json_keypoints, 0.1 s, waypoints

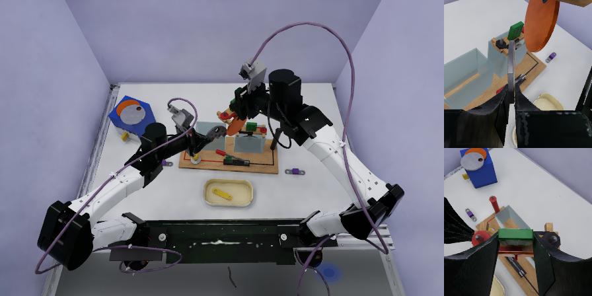R 332 -41 369, 67 67 -32, 70 -71 0, 40. L 283 55 236, 57 -81 -15, -76 -59 28, 6. Camera -167 9 942, 50 -1 -86, 0 -100 0
{"right": {"points": [251.3, -120.8, 407.5, 311.2, -19.6, 369.1, 353.3, -62.3, 369.1]}, "left": {"points": [214.7, 151.9, 254.0, 272.9, 47.2, 239.3, 292.7, 62.5, 231.9]}}

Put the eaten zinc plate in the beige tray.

{"right": {"points": [250.5, -120.0, 408.7, 315.6, -24.3, 369.6, 347.5, -56.8, 369.7]}, "left": {"points": [165.2, 176.3, 230.8, 199.0, 68.7, 188.7, 210.8, 79.1, 176.3]}}
